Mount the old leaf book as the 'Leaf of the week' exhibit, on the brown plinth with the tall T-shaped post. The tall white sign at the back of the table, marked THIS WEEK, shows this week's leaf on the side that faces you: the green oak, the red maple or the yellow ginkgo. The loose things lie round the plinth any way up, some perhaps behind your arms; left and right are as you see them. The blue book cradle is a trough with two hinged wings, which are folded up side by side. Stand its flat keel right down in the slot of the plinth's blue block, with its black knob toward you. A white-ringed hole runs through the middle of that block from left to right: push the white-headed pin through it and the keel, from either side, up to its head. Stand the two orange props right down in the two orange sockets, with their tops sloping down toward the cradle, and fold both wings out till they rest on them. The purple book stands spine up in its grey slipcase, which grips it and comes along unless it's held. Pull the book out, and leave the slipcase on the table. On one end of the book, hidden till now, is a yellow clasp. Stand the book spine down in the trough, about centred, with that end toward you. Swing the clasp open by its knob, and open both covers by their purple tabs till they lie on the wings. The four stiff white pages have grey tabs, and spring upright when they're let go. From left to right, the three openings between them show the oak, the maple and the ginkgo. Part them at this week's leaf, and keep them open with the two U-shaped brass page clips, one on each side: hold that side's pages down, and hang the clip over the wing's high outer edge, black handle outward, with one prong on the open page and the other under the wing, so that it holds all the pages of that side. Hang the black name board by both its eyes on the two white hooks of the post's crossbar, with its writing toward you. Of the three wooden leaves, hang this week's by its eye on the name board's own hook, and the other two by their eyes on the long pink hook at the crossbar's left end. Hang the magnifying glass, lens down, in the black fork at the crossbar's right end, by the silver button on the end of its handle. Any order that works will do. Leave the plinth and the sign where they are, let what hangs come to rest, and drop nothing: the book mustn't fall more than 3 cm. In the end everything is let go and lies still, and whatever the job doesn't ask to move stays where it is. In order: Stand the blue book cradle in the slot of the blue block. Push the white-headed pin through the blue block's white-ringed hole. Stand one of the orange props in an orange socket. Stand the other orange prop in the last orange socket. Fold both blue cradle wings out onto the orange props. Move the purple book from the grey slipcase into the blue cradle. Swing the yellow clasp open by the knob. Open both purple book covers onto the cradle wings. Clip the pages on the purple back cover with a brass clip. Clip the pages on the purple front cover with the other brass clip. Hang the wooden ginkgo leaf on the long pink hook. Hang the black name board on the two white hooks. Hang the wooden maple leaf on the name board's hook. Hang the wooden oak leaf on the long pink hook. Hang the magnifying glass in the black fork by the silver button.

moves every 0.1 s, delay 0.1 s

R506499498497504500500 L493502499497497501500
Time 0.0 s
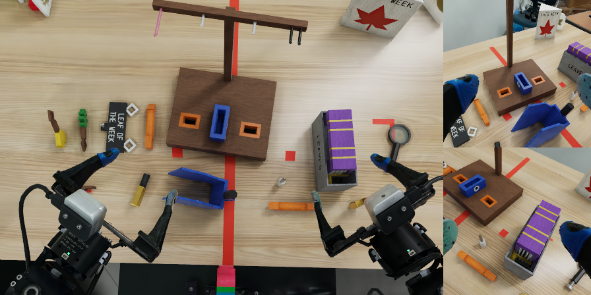C577 R545660276456541580584488552095e568621183 L473647277555521581583497445095e437622183

R512500496493508500500 L486503499494495503500
R524497492488515499500 L471506499487490506500
R533495489484521498500e497485486 L461507498483486508500
R537494487483523498500e498486488 L456507497482485509500
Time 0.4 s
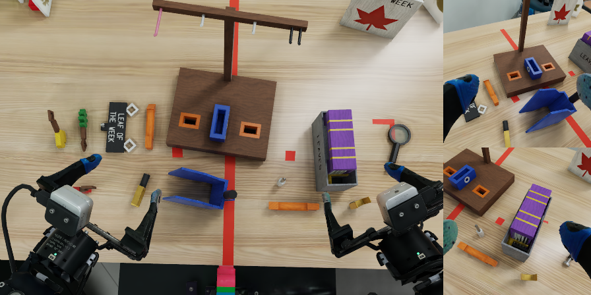C577 R554659273472555579593495536095e567619180 L462651276541540582591494458095e436619181

R536494486483523498500 L456507496481485508500
R535494487483522498500 L456506497481485508500
R531494489485520499500 L457506497482485509500
R523495493490514499500 L459506498483486509500
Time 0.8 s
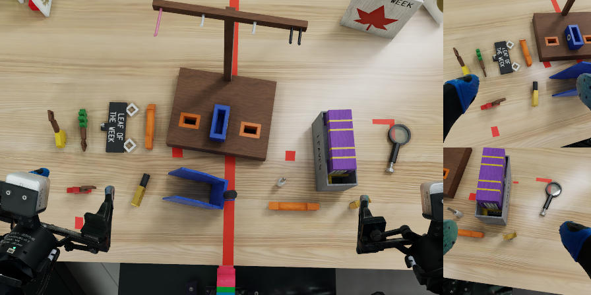C577 R567658267497574567600499506095e567616178 L444655273516566573598496481095e432616181

R515496497494509499500 L462505499484487507500
R507497499497504499500 L473501501490491505500
R502498501 L483500502495494504500
L493501501497497501500
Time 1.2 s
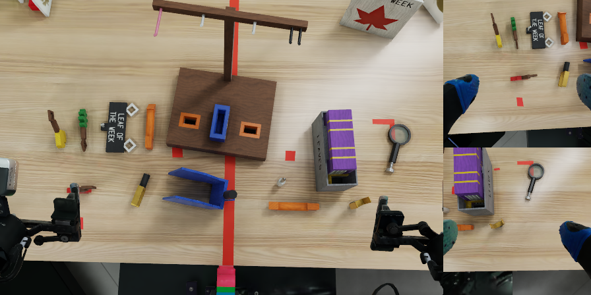C577 R571657266502578563600498498095e568616179 L433656272501579562600502495095e428615185

L497499502
L499499502
L499499502
hold
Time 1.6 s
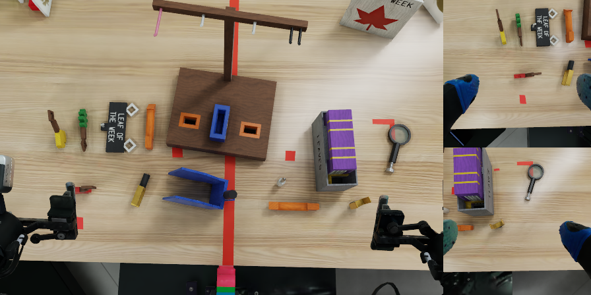C577 R571656266503578563600498498095e568616179 L432656272501579561600502496095e427615186

hold
hold
hold
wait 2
L511503499501505501460
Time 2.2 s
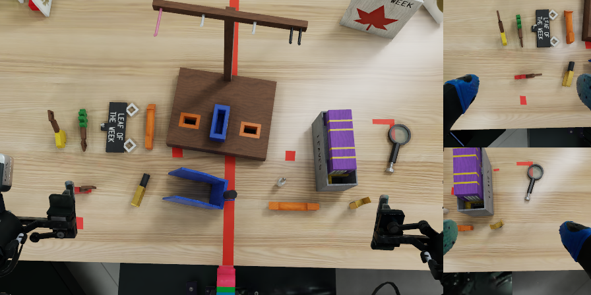C577 R571656266503578563600498498095e568616179 L432656273501579561600502496095e427615186

L521506497503510502460
L541513493504519504460
L558518490505526505476
L568520488505529504489
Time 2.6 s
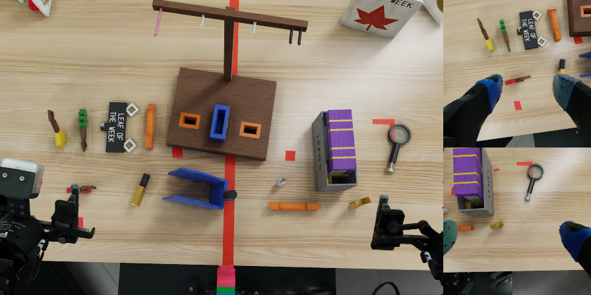C577 R571656266503578563600498498095e568616179 L446660272511576564596508474041e427616186

L568520489506529504500
L568518490506529504500
L567518490506529504500
L566519491507529504500
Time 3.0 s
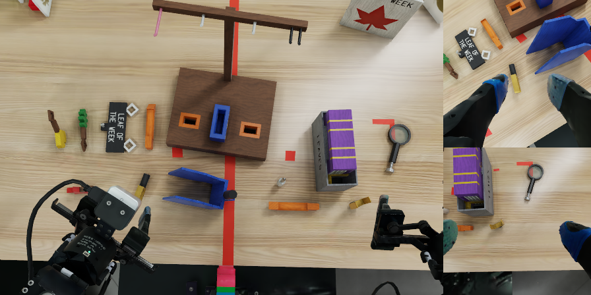C577 R571656266503578563600498498095e568616179 L473669267532572561577517439039e429621190

L566519491507529504500
L556522500505522503500
L547525509504515502500
L529521513503507502500
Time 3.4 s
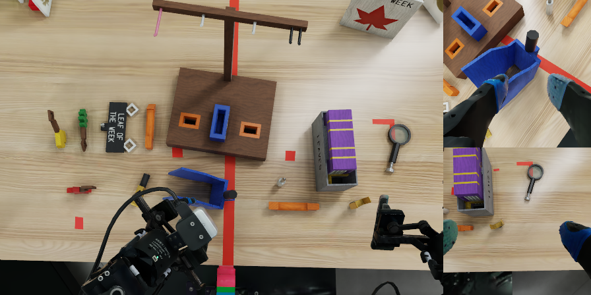C577 R571656266503578563600498498095e568616179 L496678267547570553554525420039e434631198

L517515511502503501500
L507507507
L504502502
L502500500
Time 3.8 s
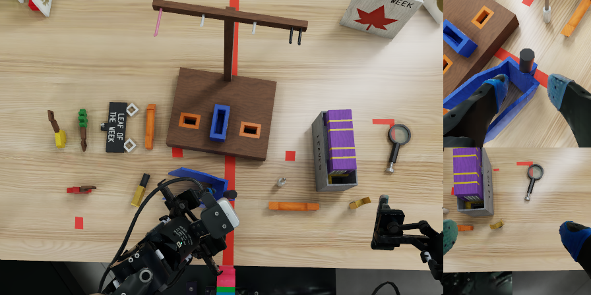C577 R571656266503578563600498498095e568616179 L500682269548570553553525419039e439636202

hold
hold
hold
hold
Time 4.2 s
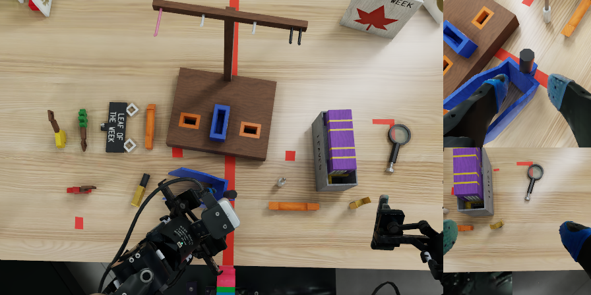C577 R571656266503578563600498498095e568616179 L500682270548570553552526419039e439636202

hold
hold
hold
L504503504
L508506507
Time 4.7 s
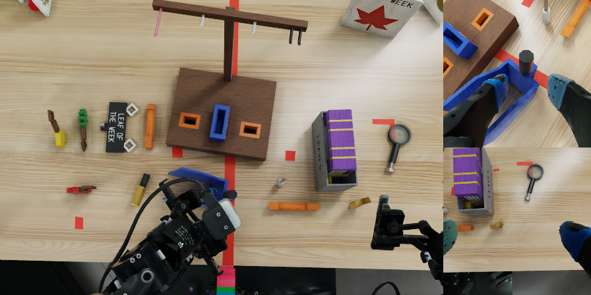C577 R571656266503578563600498498095e568616179 L501682270548570553552526419039e440637202

L509508510
L509509510500500499500
L506507508
L504505505
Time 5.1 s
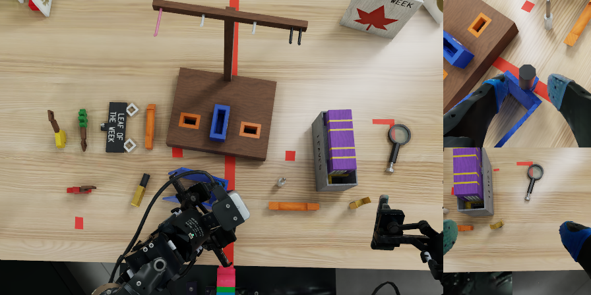C577 R571656266503578563600498498095e568616179 L504685273549569553552526419039e444639205

L502502503
hold
hold
hold
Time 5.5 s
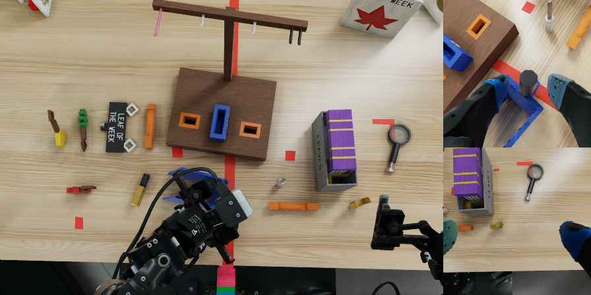C577 R571656266503578563600498498095e568616179 L505686274549569553552526419039e444640206

hold
L500500500500500500461
L500500500500500500461
L500500500500500500476
L500500500500500500486
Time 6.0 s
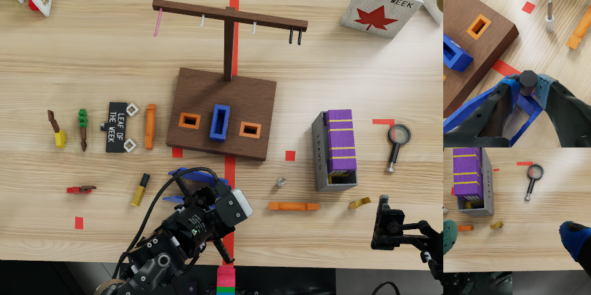C577 R571656266503578563600498498095e568616179 L505686274549569553552526419015e444640206

L500500500500500500486
L500500500500500500486
L500494500
L500488500
L500475500
L501465500
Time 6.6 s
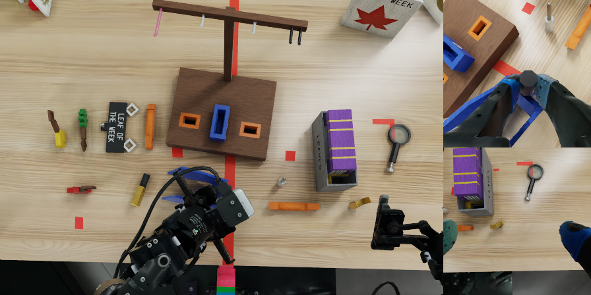C577 R571656266503578563600498498095e568616179 L505682274548570553551527418015e444640206

L500467502503503500490
L499475504506507503490
L497487506510512507490
L497493510515517510490
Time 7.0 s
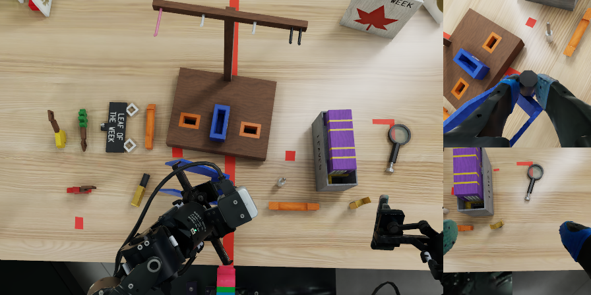C577 R571656266503578563600498498095e568616179 L505672275550569553542535416015e441639208

L496500510517520513490
L496502511516520513490
L495504511516520513490
L494503512517519513490
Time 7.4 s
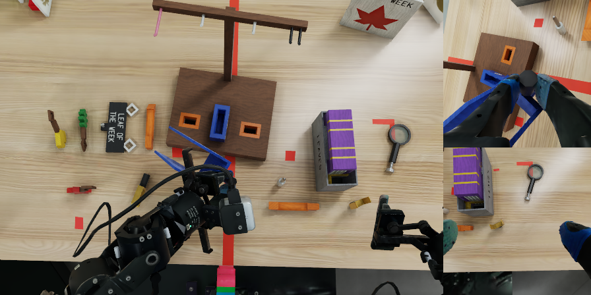C577 R571656266503578563600498498095e568616179 L504672279554564554509560421015e435636215

L494505511517519513490
L495505511517520512490e484488525
L494506511516520513490e486487525
L494505513517520513490
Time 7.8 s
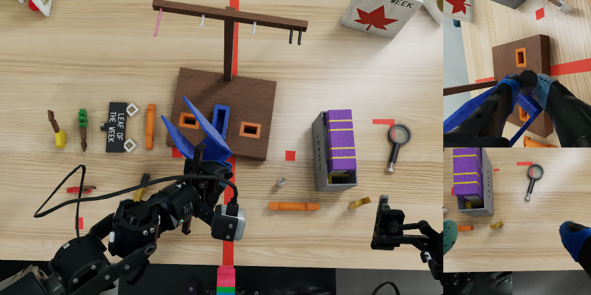C577 R571656266503578563600498498095e568616179 L503674283559562553475576439015e430633224

L495505513517520511490
L494507513517520511490
L493508514517520512490
L493508514517520512490
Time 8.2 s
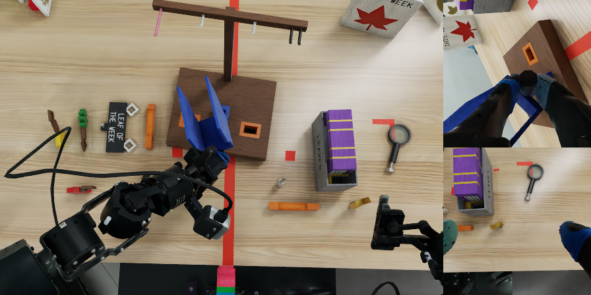C577 R571656266503578563600498498095e568616179 L502677287564559549448580471015e428629232

L494508514517519511490
L494509514516519511490
L495510512513516509490
L497511510511513507490
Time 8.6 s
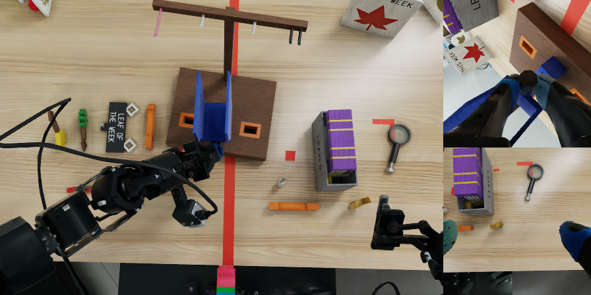C577 R571656266503578563600498498095e568616179 L499681291567559544433574504015e428627237

L500510505506507503490
L500508503
L501503501
hold
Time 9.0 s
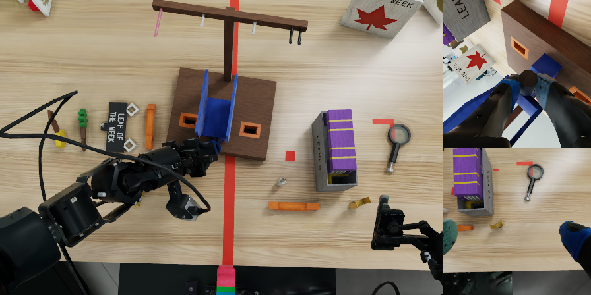C577 R571656266503578563600498498095e568616179 L499685293568559543431571511015e429627240

hold
hold
hold
hold
hold
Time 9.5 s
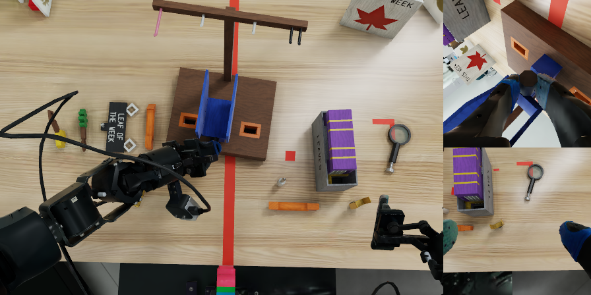C577 R571656266503578563600498498095e568616179 L499685292568559543431571512015e430627240

hold
L501500501
L501500501501501501490
L501501501
L500503501
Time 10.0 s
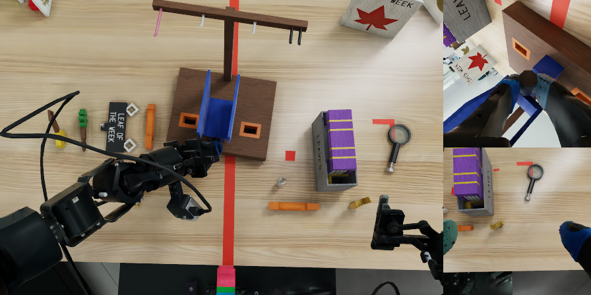C577 R571656266503578563600498498095e568616179 L500685292569559543431571513015e430628240

L500503501
L499504501
L500504501
L500506500
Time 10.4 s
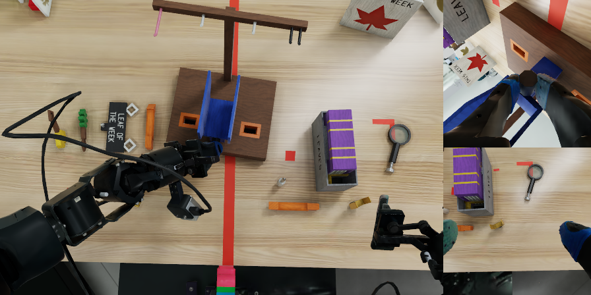C577 R571656266503578563600498498095e568616179 L500686293568559543431571513015e431628240

L500508500
L500509501
L500510501
L500511500
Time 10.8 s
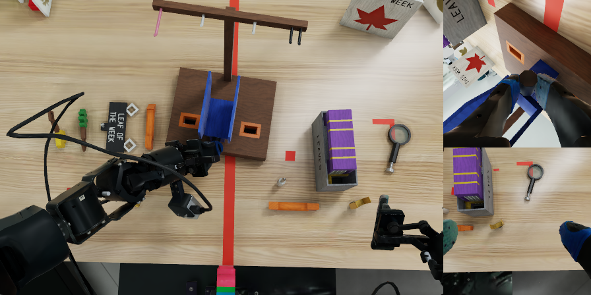C577 R571656266503578563600498498095e568616179 L500689293569559543431571514015e432629241

L499510500
L499509501
L500505501
L500502500
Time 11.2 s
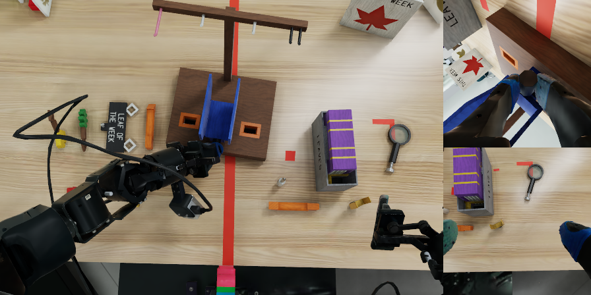C577 R571656266503578563600498498095e568616179 L500692293569559543431571514015e434630241

L500501500
hold
L500501500500500500514
L500501500500500500514
L499500500500500500511
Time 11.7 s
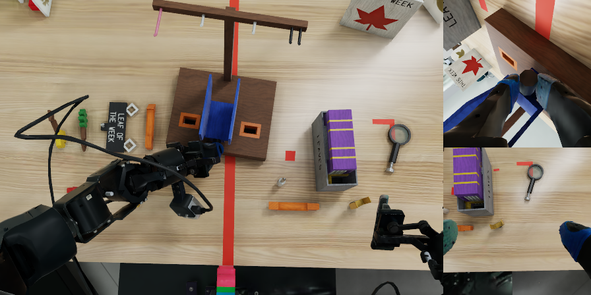C577 R571656266503578563600498498095e568616179 L500692294569558543431571514026e434630241

hold
hold
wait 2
L496497497
L492493495
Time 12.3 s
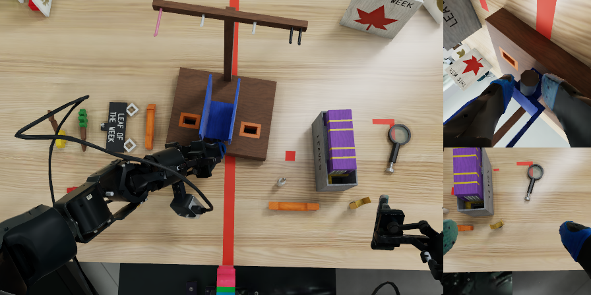C577 R571656266503578563600498498095e568616179 L500692293569558543431571514027e433630240

L486488490498498500500
L484483487497497499500
L495486487491489497500
L506492488485482496500
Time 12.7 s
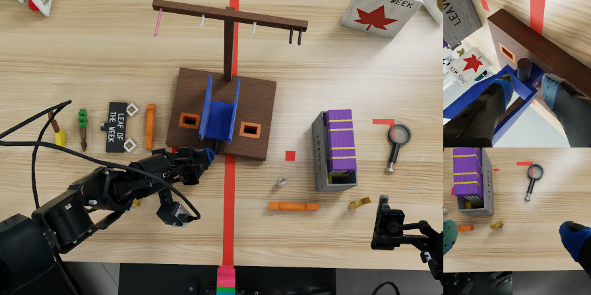C577 R571656266503578563600498498095e568616179 L493688290564562545429570505027e428628237

L517494486483480494500
L519496487482479494500
L520497487481479493500
L520496488481479494500
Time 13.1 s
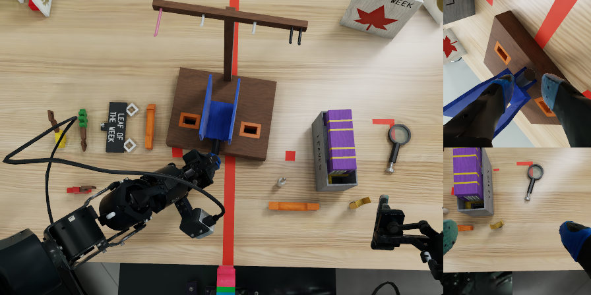C577 R571656266503578563600498498095e568616179 L499687285555569547438571467027e430631233

L519496489480479494500
L520495489480480494500
L519495491479480494500
L520494492479481494500
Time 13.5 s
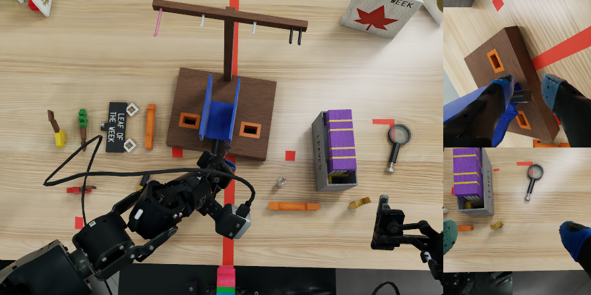C577 R571656266503578563600498498095e568616179 L506686282545579541457559432027e438637231

L520493493479482494500e514502517
L519492495479484495500
L520490499478484494500
L519491499477484493500
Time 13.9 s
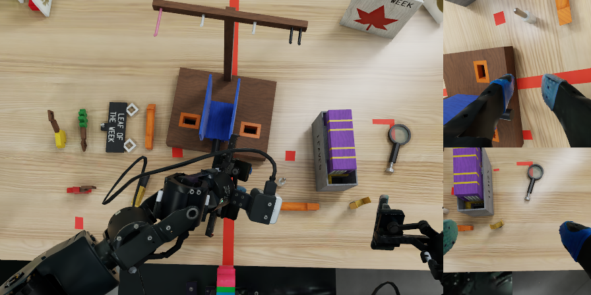C577 R571656266503578563600498498095e568616179 L513684279543587525482535408027e446639234

L518492502478485494500
L520494500478486494500e518498518
L521504501483489495500e514495520
L520513503488492497500
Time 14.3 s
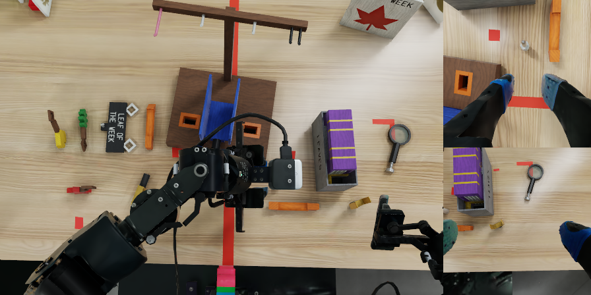C577 R571656266503578563600498498095e568616179 L520683281545589510503509401027e454640239

L518517499492496498500
L514516498497499499500
L506509500e500495509
L502503501e496495509
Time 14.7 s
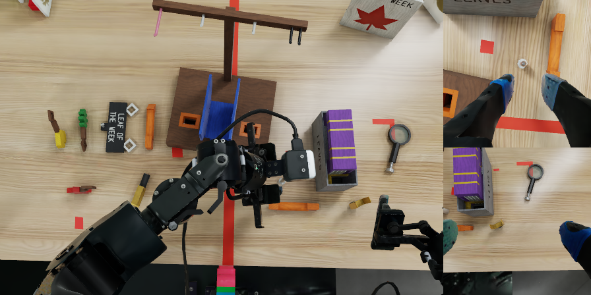C577 R571656266503578563600498498095e568616179 L526689280547588505507503400027e459639242

hold
hold
hold
hold
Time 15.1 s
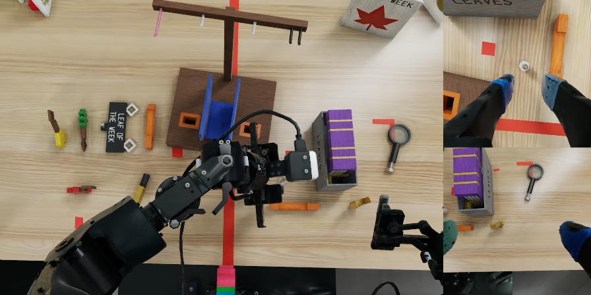C577 R571656266503578563600498498095e568616179 L526689280546588506506503400027e458638243

hold
hold
hold
L502505500
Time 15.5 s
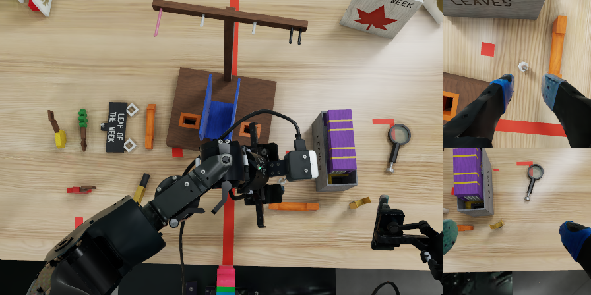C577 R571656266503578563600498498095e568616179 L526689280547588505507503400027e459638244

L506510501
L507514502499500500500
L508513503e506493513
L504511503e502492514
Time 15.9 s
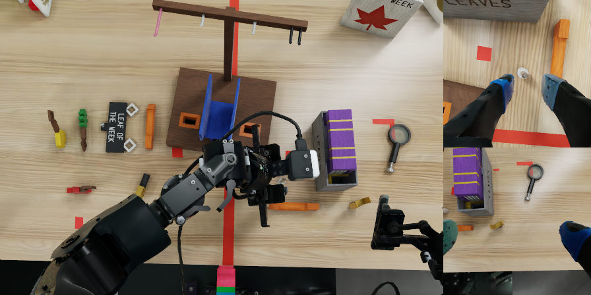C577 R571656266503578563600498498095e568616179 L528694281548588504508501400027e460638245

L502507502
L502503501
L503500500
L503499500
